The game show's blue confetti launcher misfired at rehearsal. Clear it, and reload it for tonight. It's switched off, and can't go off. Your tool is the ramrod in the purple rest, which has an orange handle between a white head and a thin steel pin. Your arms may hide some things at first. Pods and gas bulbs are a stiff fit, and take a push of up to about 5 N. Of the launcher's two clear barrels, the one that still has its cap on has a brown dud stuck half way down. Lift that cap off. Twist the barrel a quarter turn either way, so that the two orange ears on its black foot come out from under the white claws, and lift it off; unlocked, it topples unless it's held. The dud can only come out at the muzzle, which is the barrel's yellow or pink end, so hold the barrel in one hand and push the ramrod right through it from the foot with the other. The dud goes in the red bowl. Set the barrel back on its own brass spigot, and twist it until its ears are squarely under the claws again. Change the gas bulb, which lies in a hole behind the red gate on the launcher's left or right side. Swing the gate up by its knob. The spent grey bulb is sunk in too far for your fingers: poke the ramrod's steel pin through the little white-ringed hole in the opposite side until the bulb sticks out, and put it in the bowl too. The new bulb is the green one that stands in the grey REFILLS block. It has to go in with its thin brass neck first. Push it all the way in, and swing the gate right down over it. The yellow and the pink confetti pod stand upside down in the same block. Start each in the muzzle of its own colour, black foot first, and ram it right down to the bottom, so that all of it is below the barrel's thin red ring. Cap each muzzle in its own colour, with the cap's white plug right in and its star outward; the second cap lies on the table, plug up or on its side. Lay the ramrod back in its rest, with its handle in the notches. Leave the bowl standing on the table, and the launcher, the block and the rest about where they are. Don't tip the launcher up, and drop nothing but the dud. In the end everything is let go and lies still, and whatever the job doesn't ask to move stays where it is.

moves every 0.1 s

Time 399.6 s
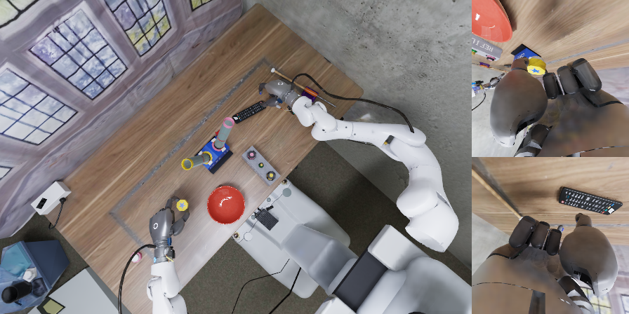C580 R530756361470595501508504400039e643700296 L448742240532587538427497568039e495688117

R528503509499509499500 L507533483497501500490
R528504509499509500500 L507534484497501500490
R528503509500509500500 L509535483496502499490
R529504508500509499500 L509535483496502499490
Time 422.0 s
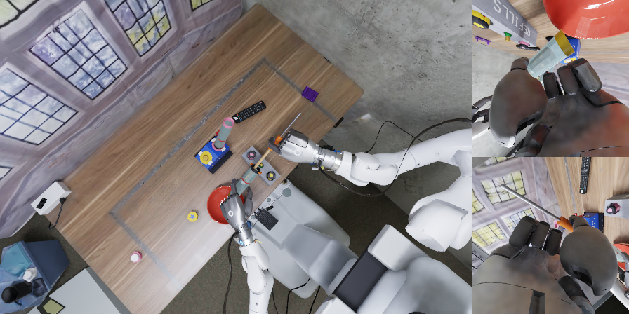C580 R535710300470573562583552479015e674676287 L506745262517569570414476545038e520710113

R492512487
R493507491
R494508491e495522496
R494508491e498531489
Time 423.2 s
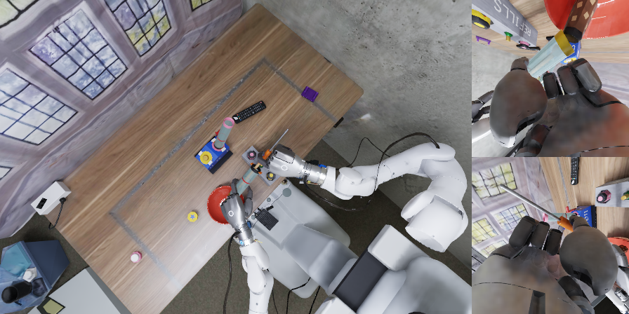C580 R527719289469573561583552479015e665700282 L507745263517569570414476545038e520710113

R497507495
R497506496
R496506496
R497506496
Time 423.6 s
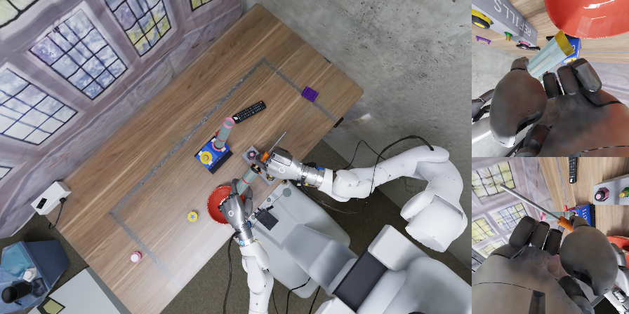C580 R526721288469573561583552479015e663703281 L507745263517569570414476545038e520710113

R498506496
R497505496
R497506496
R497506496
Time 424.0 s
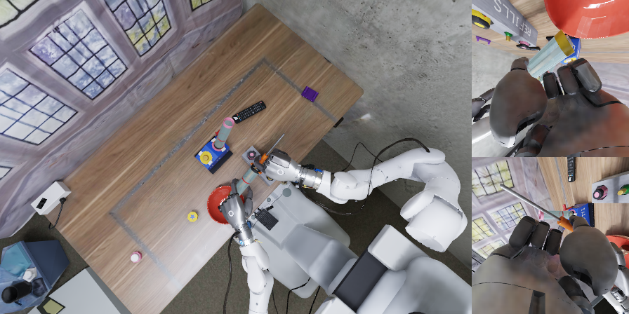C580 R524722286469573561583552479015e662705279 L507745263517569570414476545038e520710113

R499504498
R500503499
hold
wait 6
R505494506
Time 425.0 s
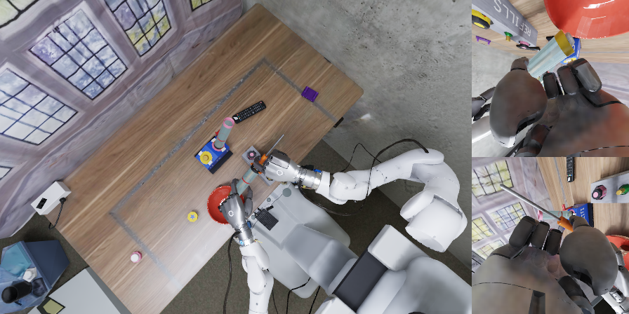C580 R525723286470574560583551479015e662705280 L506745262517569570414476545038e520710113

R511487512
R514479518
R515478518
R516478519
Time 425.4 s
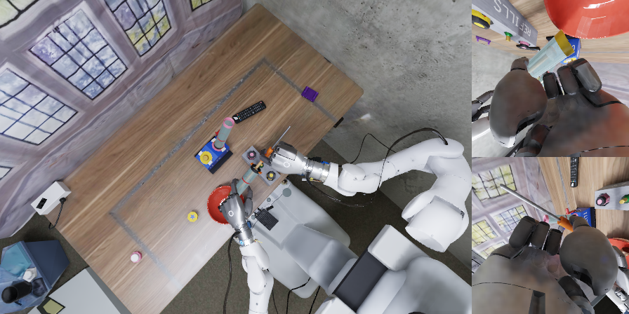C580 R529718292470574560583551479015e667694285 L506745262517569570414476545038e520710113

R516478519
R516478519e525479486
R517479519500500500490e525495475
R518479520
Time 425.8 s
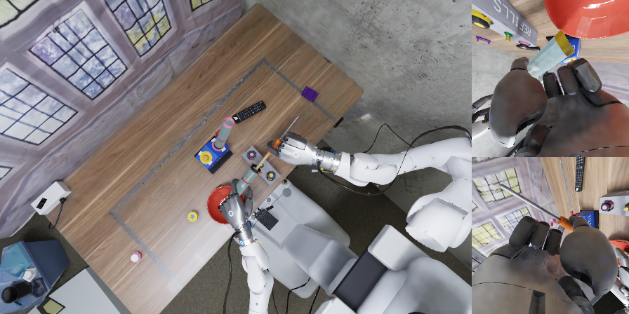C580 R535711298469575558584551479015e675685282 L506745262517569570414476545038e520710113

R518478522
R517479522
R517479522
R517478523
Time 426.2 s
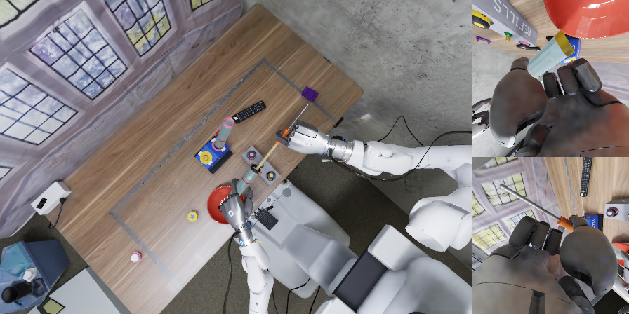C580 R542702306469575558584551479015e682684274 L506745262517569570414476545038e520710113

R517479523
R517480522
R516481520
R513483518
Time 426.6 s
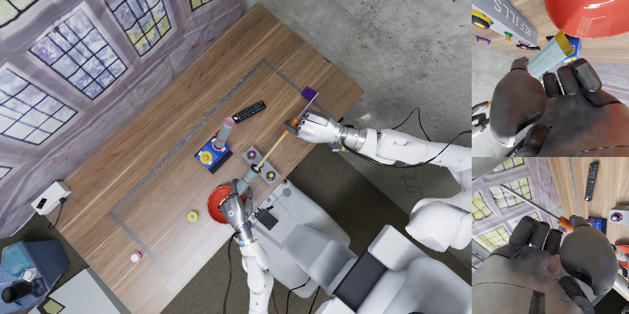C580 R547695313469575559583551479015e685683270 L507745263517569570414476545038e520710113

R512485516
R510488513
R509489512
R507491510
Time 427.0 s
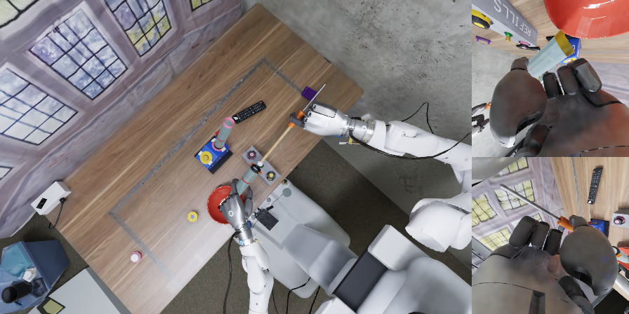C580 R551692317469575559583551479015e686683269 L506745262517569570414476545038e520710113

R506492509
R505494507
R505494506
R504494505 L497496501500501505490
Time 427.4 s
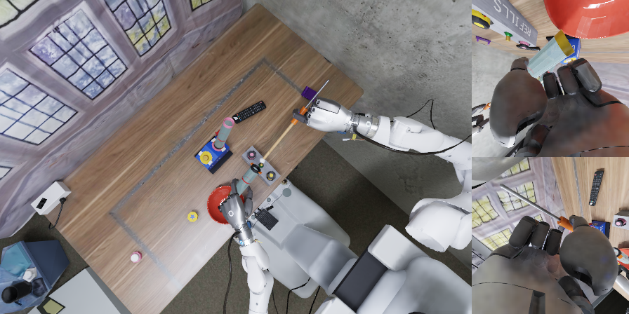C580 R553690319470575559583551479015e687682269 L506745262517569570414476545038e520710113

R504494505 L493492503500502510490
R502496504 L488487505499503516490
R501498502 L485484507499504519490
L484482508500505520490
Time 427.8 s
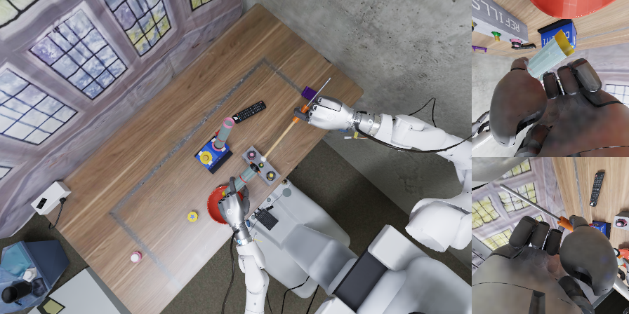C580 R553688320470575559583551479015e687682269 L502741264504573569424458549038e516708114

L484482508500505521490
L483484508499504521490
L483485508499504520490
L482486508499504520490
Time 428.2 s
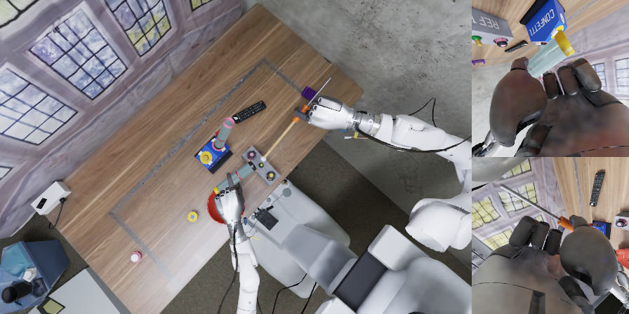C580 R553688320470575559583551479015e687682269 L496735267487572568442439554038e510705116

L482487508499504521490
L481488508499504521490
L481489508499504520490
L479490508499504520490
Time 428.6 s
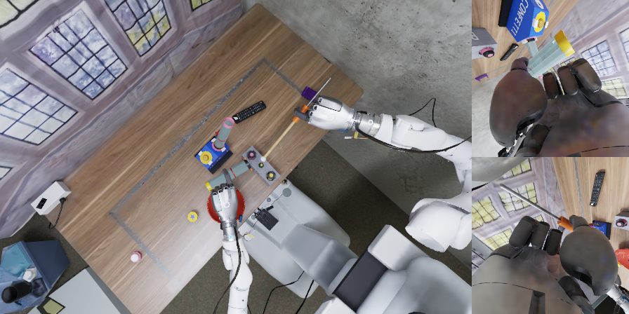C580 R553688320470574559583551479015e687682269 L489731269471567568464427558038e505703119

L479490509499504521490
L479490509499504521490
L479489509500504521490
L478490509500504521490
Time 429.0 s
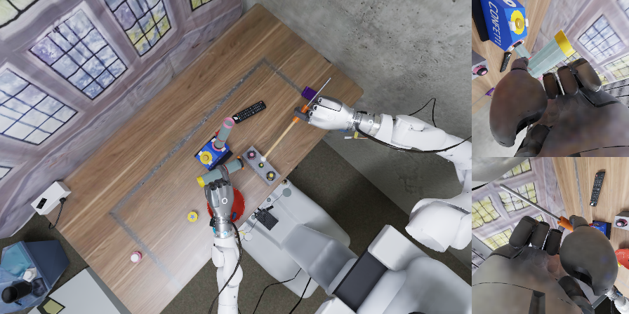C580 R553688320470574559583551479015e687682269 L482728272456558569490421560038e500701122

L478491509499504520490
L478491509499504520490
L478489509500504521490
L478491508500503521490
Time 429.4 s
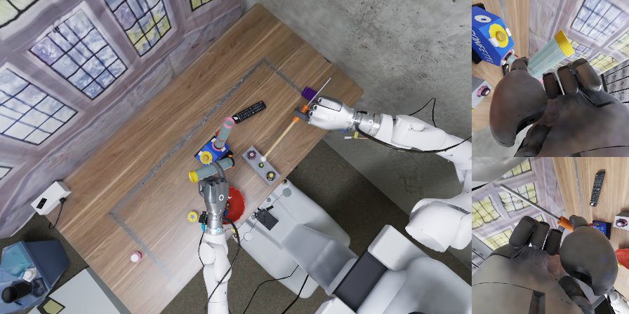C580 R553688320470574559583551479015e687682269 L474725275446545571517423561038e496699125

L478492508499503520490
L480495509499504520490
L480495509500504520490
L481498509500504520490
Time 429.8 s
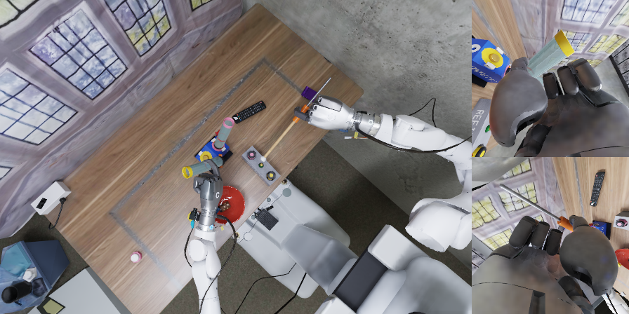C580 R553688320470574559583551479015e687682269 L467725278439529574541433561038e493698129

L482499508500503520490
L482500508500503520490
L482501508500504520490
L483501508500503518490
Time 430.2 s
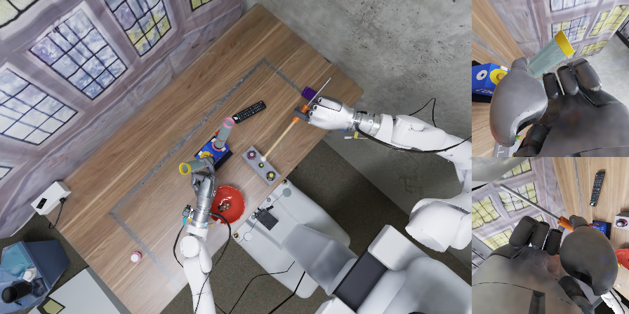C580 R553688320470574559583551479015e687682269 L461727280437513577562448559038e491699134

L484500507500502515490
L490498505500502509490
L494500504501501506490
L497501505501501505490
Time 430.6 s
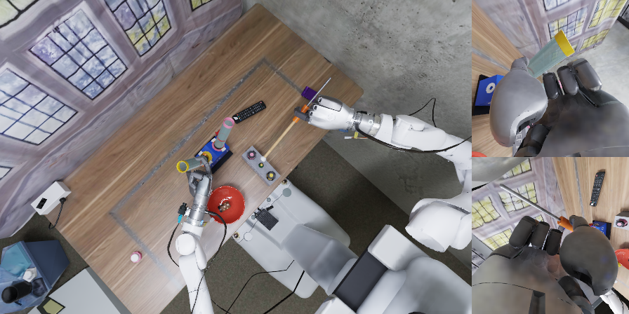C580 R553688320470574559583551479015e687682269 L458728281438505578569457558038e490699137

L499502504500501503490
L499501504
L500501504
L501503503
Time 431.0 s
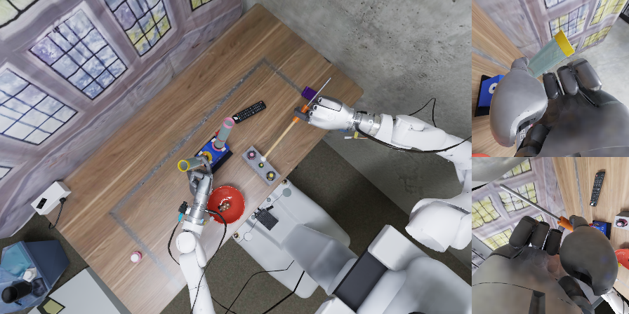C580 R553688320470574559583551479015e687682269 L458731282438505579570459558038e490700139

L501502503
L500500502
L501498502
L500497501
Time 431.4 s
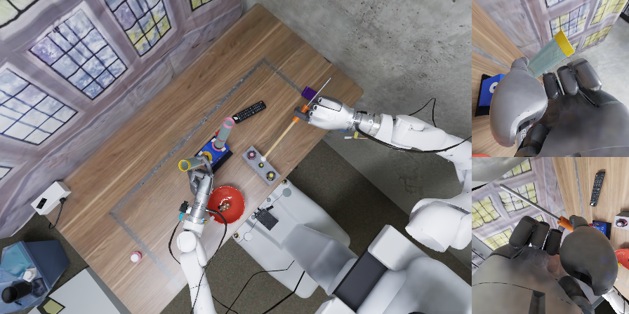C580 R553688320470574559583551479015e687682269 L458732283438505579570459558038e491701139

L500497501
L500497501
L500497501
L499497501
L499498501
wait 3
L501503502501499501490
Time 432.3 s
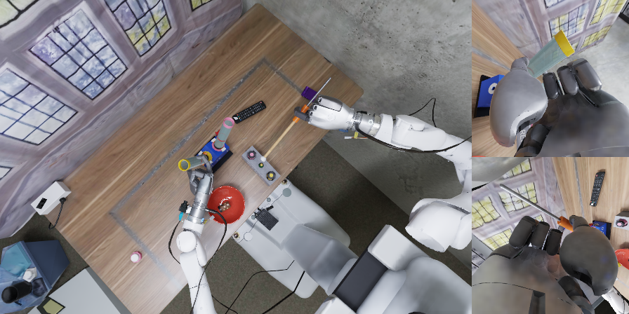C580 R553688320470574559583551479015e687682269 L458731283438504579571459557038e491701140

L502507503
L503507502
L502509500
L502509500
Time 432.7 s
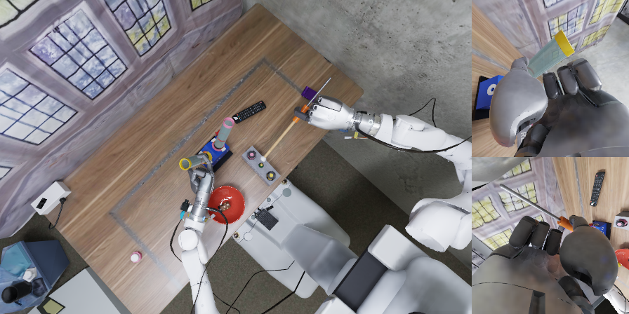C580 R553688320470574559583551479015e687682269 L459732284438502578571459557038e491702141

L502509500
L503509500
L503509500
L504510500
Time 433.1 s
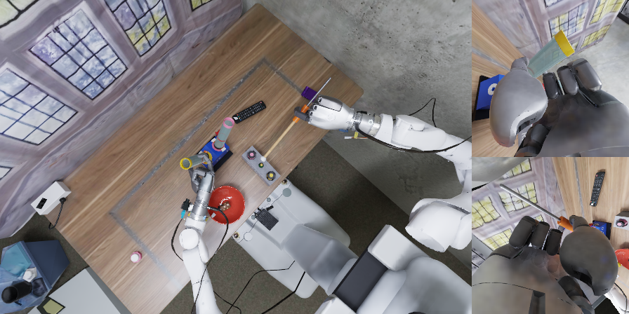C580 R553688320470574559583551479015e687682269 L459733285438502578571459557038e492703142

L504510500
L504510499
L504511498
L504511498
L504510498
L504510498
L504511498
L504510498
L504510498
L504510498
L504510498
L504510498
L504510498
L504510498
L502505496
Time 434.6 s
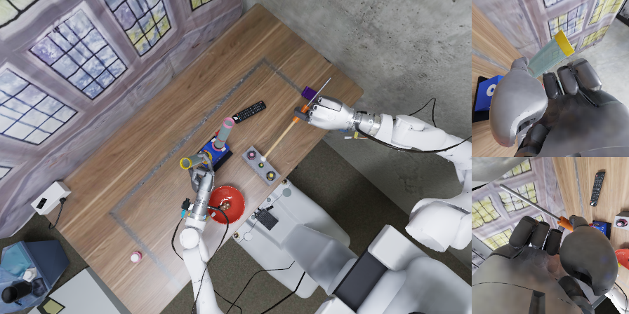C580 R553688320470574559583551479015e687682269 L459733286437501578571458557038e492703143

L501501494
L500497493
L498493493
L496491495
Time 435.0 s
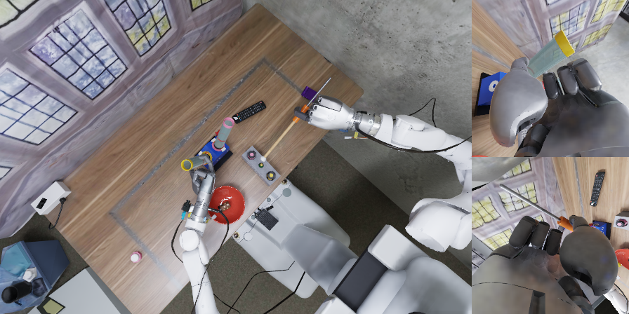C580 R553688320470574559583551479015e687682269 L460733284438504579571459557038e491702140

L496493498
L497497499
L497497499
L497497499
L497497499
L498497499
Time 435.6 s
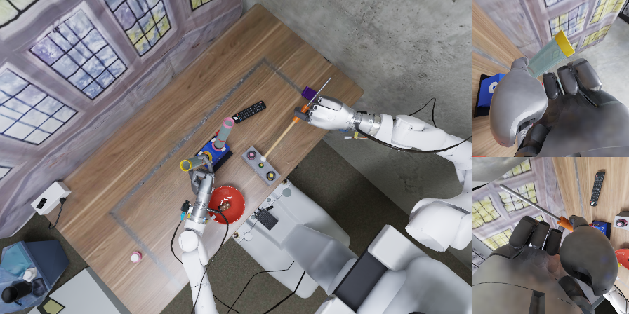C580 R553688320470574559583551479015e687682269 L459732283438503578570459558038e491702140

L499498499
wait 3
L501502501
L502505501
L503507502
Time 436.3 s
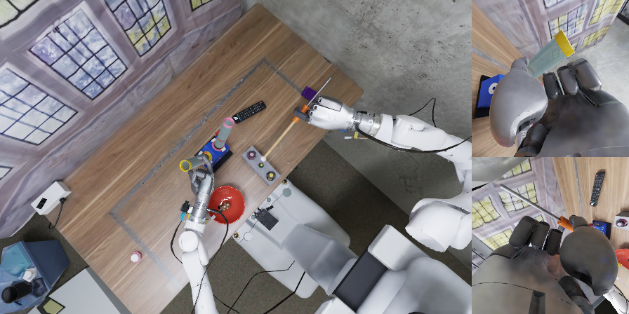C580 R553688320470574559583551479015e687682269 L459732283437502578570459558038e491702140

L504509502
L504509502
L504509502
L504508503
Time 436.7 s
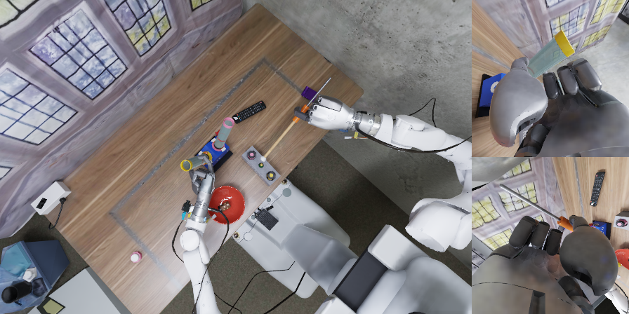C580 R553688320470574559583551479015e687682269 L459734284437502578570459558038e492703141

L505507503
L504506502
L503504501
L502503500
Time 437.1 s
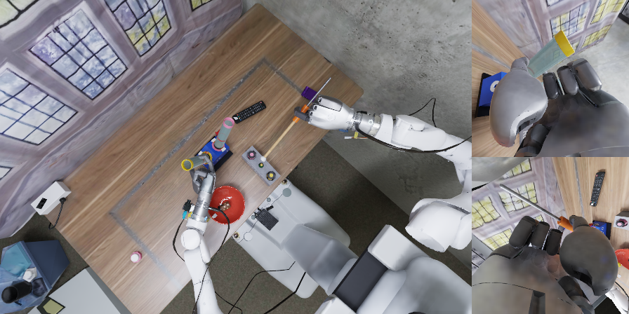C580 R553688320470574559583551479015e687682269 L460735284437502578570458558038e492704142

L502503500
L503503500
L503503500
L502503500
L501502500
L501502500
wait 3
L501501501498496499490
L501501501497491497490
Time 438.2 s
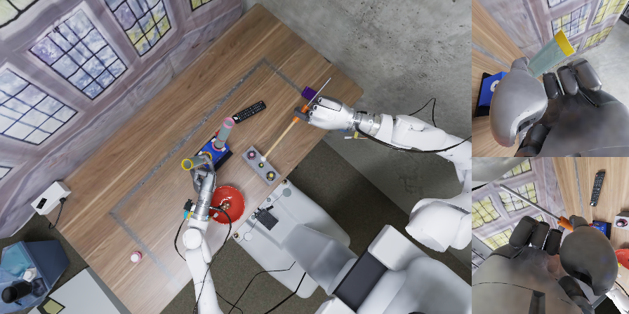C580 R553688320470574560583551479015e687682269 L460736285436503577569459560038e492704141

L502501499497490497490
L503501499497491497490
L502501499496492496490
L502501499496492496490
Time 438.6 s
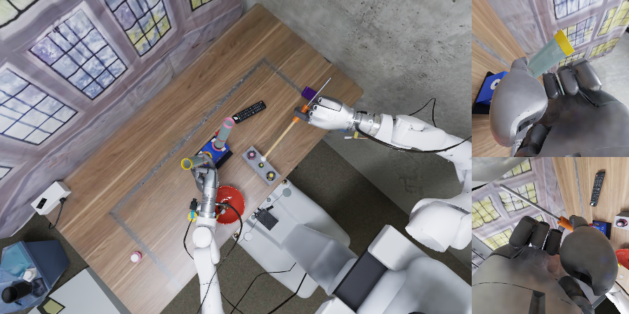C580 R553688320470574560583551479015e687682269 L460736285425511565556458571038e493704138

L503501499495488495490
L503501500494484494490
L503501500494483494490
L503501500494482494490
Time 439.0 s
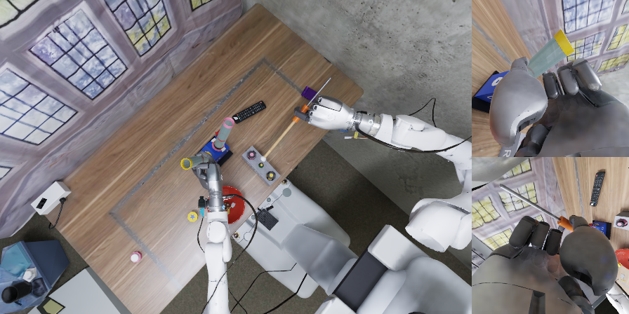C580 R553688320470574560583551479015e687682269 L460736285413521546535461585038e495705140

L503501500494482493490
L503501501494483493490
L503501502493483493490
L502501502493482493490
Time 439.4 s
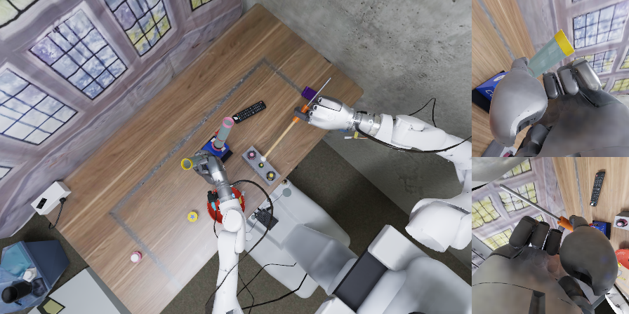C580 R553688320470574560583551479015e687682269 L460736285407532520508466594038e498711148

L501501502494482494490
L501501502494482494490
L501501502494482493490
L501501502493482493490
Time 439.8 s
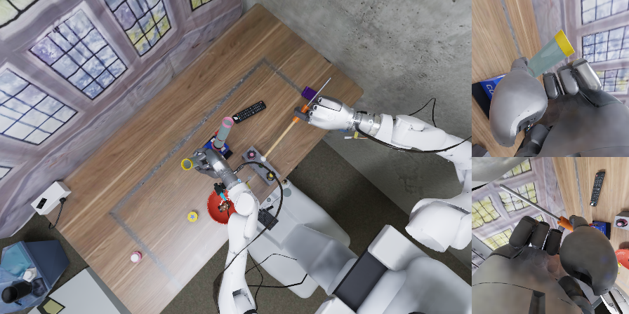C580 R553688320470574560583551479015e687682269 L460736285408540496484472595038e502715161

L501501502494486495490
L500501503496489496490
L500502502498494498490
L500502502
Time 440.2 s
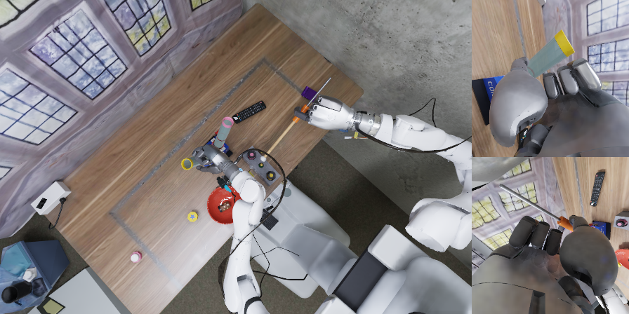C580 R553688320470574560583551479015e687682269 L460735285412544479467478592038e505716172

L500502501
L500502501
L500502501
L500502501
L500502501
L500502501
L500502501
L500502501
L500502501
L500502501
L500502501
L500501501499501499514
L500501500
hold
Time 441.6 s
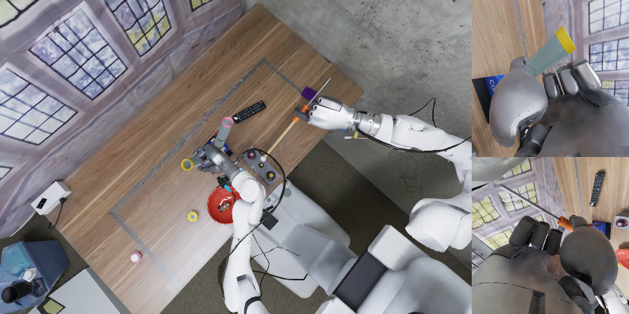C580 R553688320470574560583551479015e687682269 L461736285413545480468479592045e505716173

L497498499500500501491
R499500504496500502490 L497497499500500501520
R499500507492501505490 L498498500500500500526
R499500513488503507490 L499498500500500500516
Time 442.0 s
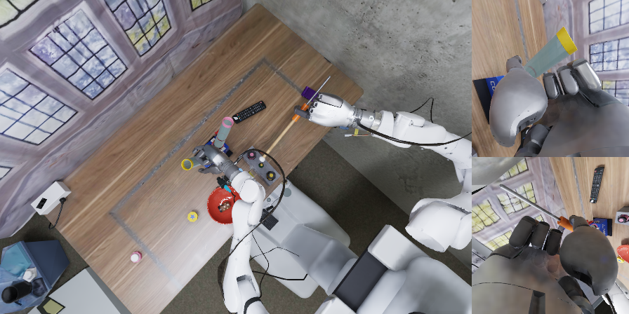C580 R553688322466577554581553474015e686682269 L461737285413544480468480593064e505716172

R499501515484504508490 L499497500e507504501
R498502517483504509490 L509492502e511506505
R497502517483504509490 L522492504
R495505514482504507490 L529491506
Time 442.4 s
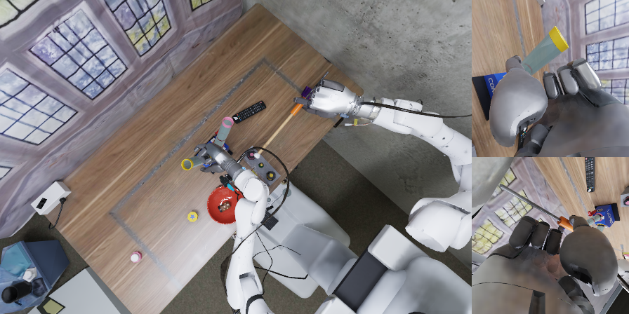C580 R552688326460583538573554459015e685684270 L463733286412544479468479592066e507717174

R494506512482503507490 L530490506
R492509509482503506490 L530491505505506498475
R491510507482504505490 L529491504509510496475e512512481
R489512503482503503490 L528496498510512494490e512514469
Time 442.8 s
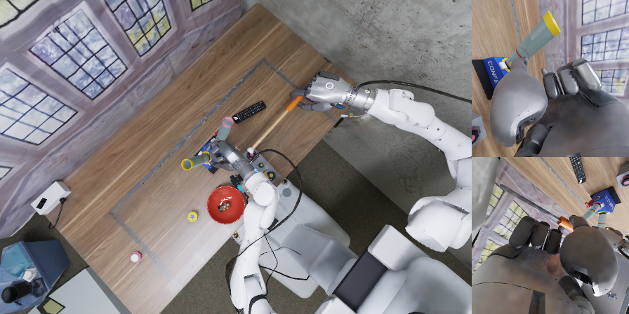C580 R548692330453587515566546440015e682684274 L476727289413548492476472593040e511719172

R488514501481503503490 L529499496511513493500
R486516498481503502490 L528498495512513493500
R486519495481503501490 L528498495512513493500
R485519492482502499490 L528497496512513494500
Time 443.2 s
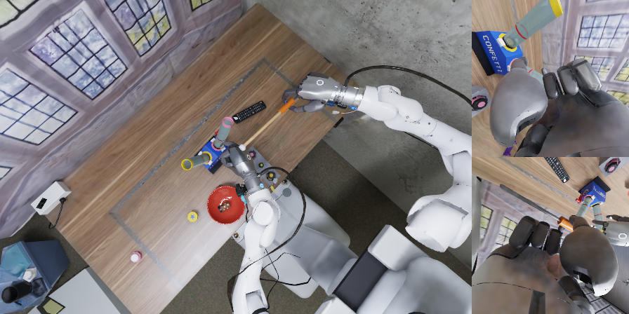C580 R543698328451587493562529427015e679684279 L488724290418555519491456589041e513722158

R486520491483502499490 L527498495512513494500
R486518489485501498490e489501512 L528499495511513494500
R486518488485501498490 L527499495511513494500
R485517486486501498490 L528498497512514493500
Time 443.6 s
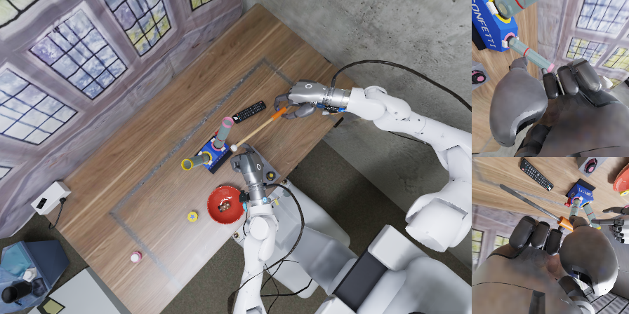C580 R538704324452585477561513422015e675683283 L499721290428555542503442582041e513722147

R485519484486502497490 L526499496512513493500
R485519481487501496490 L525500496511512494500
R485517479488500496490 L525501497510512495500
R486516479489500496490 L521502497508511495500
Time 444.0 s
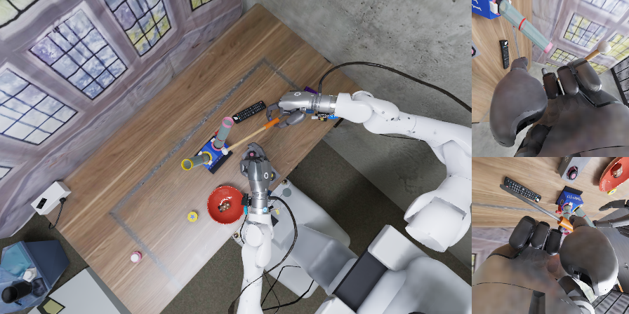C580 R533711317456581462559495420015e671681288 L510718290443551564513428568041e515720138

R486516479489501496490e486505511 L518502498507510495500
R487515479490501496490e486509509 L514502498506508496500
R486513478490500497490 L513503498506506497500
R488510481492499498490 L511503499505505498500
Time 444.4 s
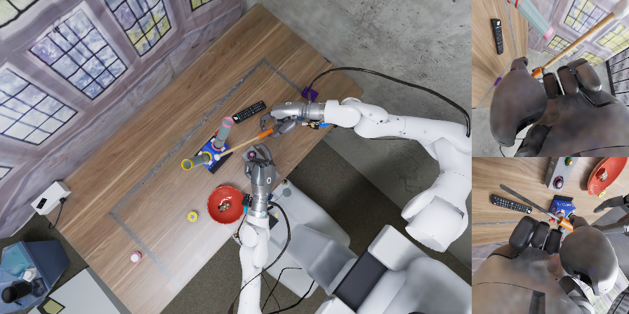C580 R528717309459577451557479421015e666683292 L517716290454546576516420558041e515720136

R491509485494500498490 L511504499503505498500
R495505492497500498490e492510502 L507504499501503498500
R495504492497499498490e492512501 L506504499501502498500
R494504491496500499490 L507503499502503499500
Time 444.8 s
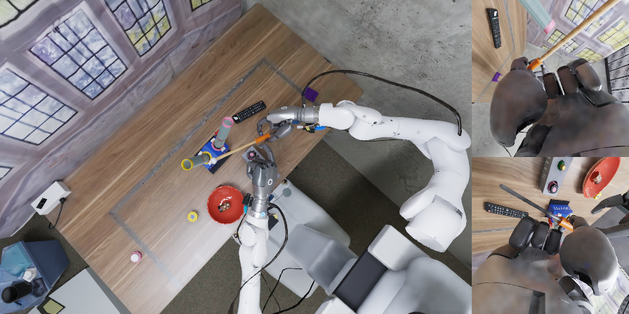C580 R525721305462575445556472422015e662686294 L520715290459543581518417553041e515720136

R495503493 L506504499
R496503494498500499490 L505504499501502499500
R496503494497500499490 L506503499501502498500
R497503494e496508499 L505504500
